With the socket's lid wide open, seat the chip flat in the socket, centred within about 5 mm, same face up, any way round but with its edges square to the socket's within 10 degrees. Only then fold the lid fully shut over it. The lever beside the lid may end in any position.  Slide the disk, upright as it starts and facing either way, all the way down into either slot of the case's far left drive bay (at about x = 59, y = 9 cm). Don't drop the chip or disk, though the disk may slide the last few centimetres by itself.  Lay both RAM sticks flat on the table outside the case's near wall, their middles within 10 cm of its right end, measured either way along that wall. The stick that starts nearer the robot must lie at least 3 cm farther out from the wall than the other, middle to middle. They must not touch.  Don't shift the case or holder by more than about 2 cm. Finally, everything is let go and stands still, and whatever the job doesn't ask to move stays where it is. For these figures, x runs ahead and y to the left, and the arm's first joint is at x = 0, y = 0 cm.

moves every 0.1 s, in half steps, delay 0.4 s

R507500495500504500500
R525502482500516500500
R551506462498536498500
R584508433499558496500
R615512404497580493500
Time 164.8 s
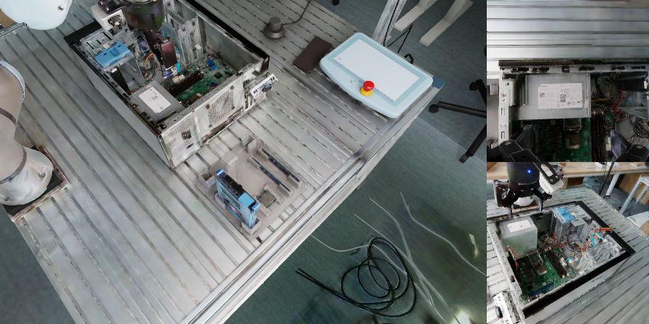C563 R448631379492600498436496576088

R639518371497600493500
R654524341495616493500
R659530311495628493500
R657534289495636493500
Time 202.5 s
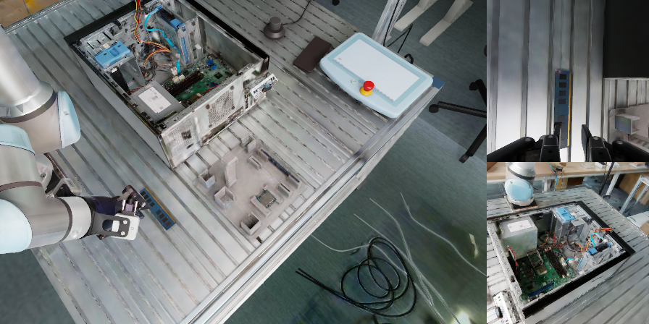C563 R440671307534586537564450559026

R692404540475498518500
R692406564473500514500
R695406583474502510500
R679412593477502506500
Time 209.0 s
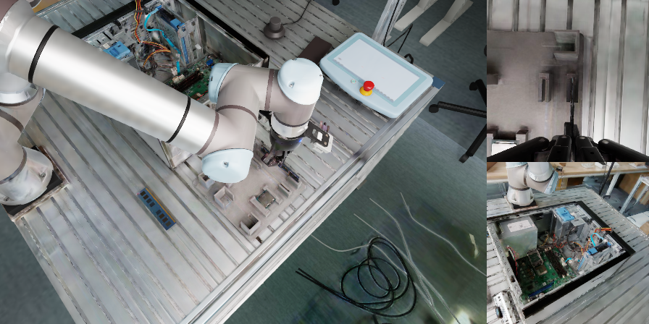C563 R520678341499600501572500569003

R502486498
R502490498
R502494498
hold
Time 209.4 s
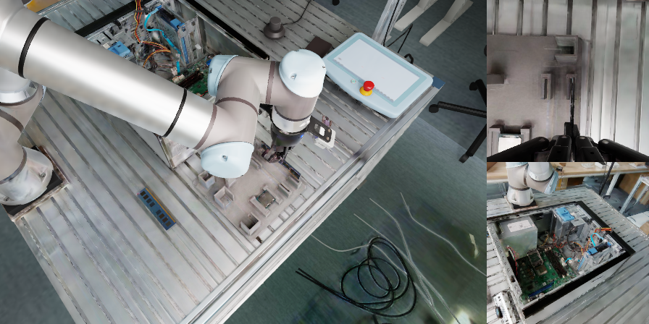C563 R520674341499600501572500569003

hold
hold
hold
hold
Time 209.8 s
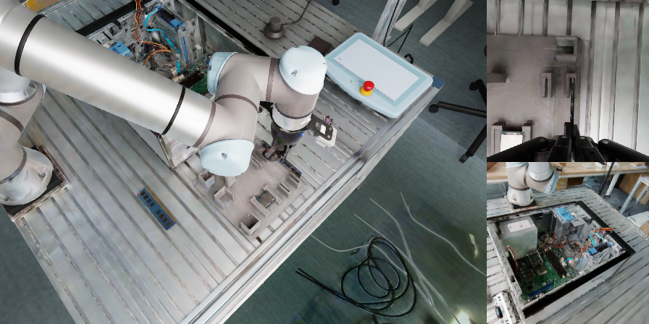C563 R521672341500600500572500569003

R492484488502500498498
R471434455507500495498
R437370413512500490498
R398314380519500485498
R409340398514500488498
R388326394517500485498
R384338408515500484498
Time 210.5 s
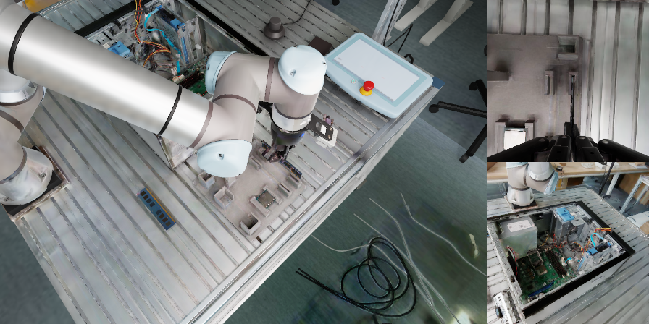C563 R520669339501600501572499569003

R393364425513500484498
R419402448508500489498
R446442471505500493498
R470470487
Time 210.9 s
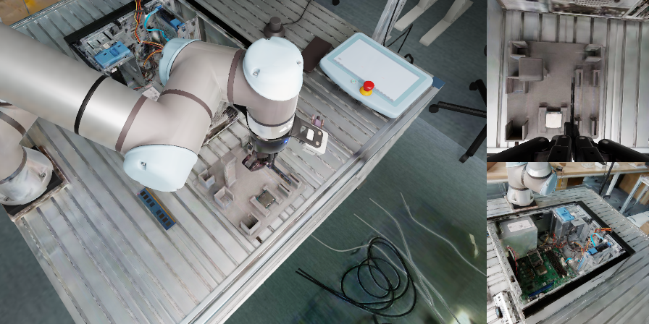C563 R509648325507599508572490569003

R485488495
R492496499
R496500501
R498500502
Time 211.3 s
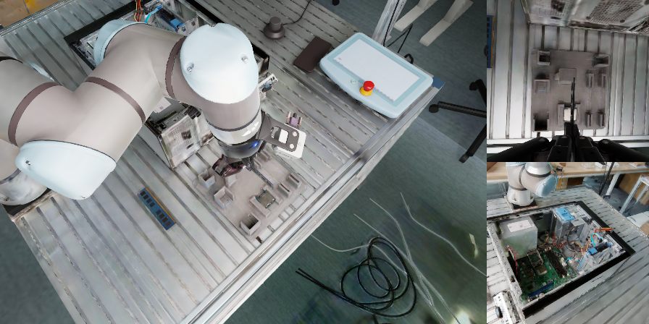C563 R499635318512599511571483568003

hold
hold
hold
hold
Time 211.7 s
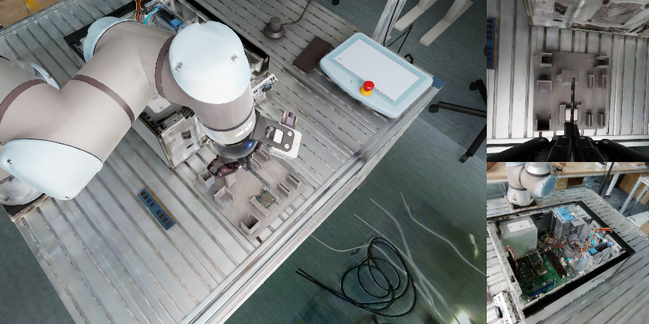C563 R497634317512598512571483568003

R496508497
R484526489504500499498
R463554478509498497498
R438586468513498494498
R411616461518498491498
R387640463522500487498
R365654472525500482498
R348660485528502478498
R339658504527502474498
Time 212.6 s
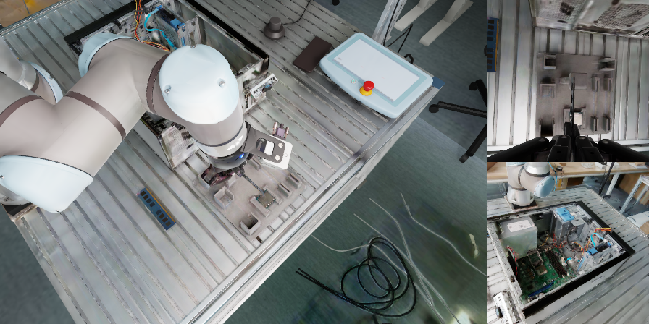C563 R493639315513598515571480568003

R340648524525502472498
R347632542523504469498
R363612556519504469498
R384590562515506470498
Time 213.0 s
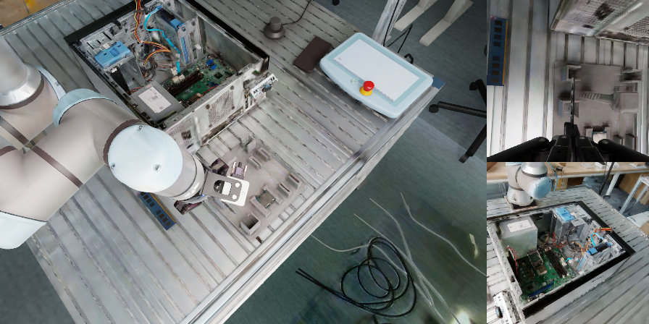C563 R478657311519595525569469565003

R407568560510506475498
R435546548507504481498
R458528532504502487498
R477516518503502492498
